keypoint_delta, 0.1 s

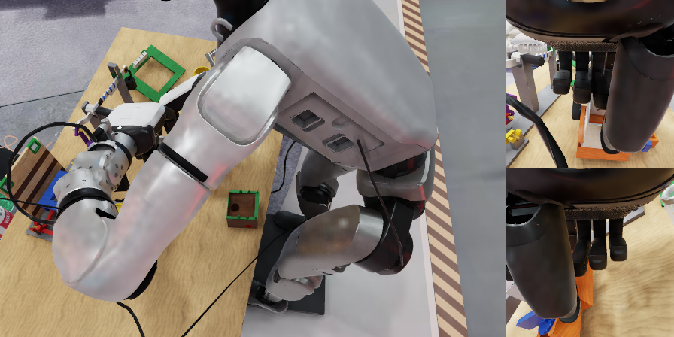R -151 665 415, 2 62 -78, -100 -3 -5, 84, tips 10 61 195, -10 203 194, -14 79 131, -32 79 122, -51 87 115. L -162 613 380, 49 87 -4, -14 3 -99, 64, tips -51 -72 188, -71 -192 183, -50 -79 119, -66 -78 108, -83 -83 96. Camera 879, 0 87 49, 100 0 0

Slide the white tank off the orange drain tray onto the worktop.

R500499499455499497547501501t500499499i500500500 L501499502506499547492502453t500500500i500500500m500500500
